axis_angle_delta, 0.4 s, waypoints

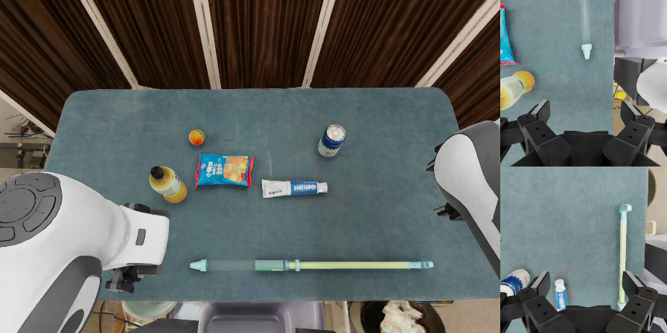R 418 -375 304, -1 -1 -100, -100 -1 1, 85. L 261 203 298, -2 3 -100, -100 -1 2, 84. Camera 220 -12 859, 38 3 -93, 7 -100 -1

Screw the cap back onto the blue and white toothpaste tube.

done
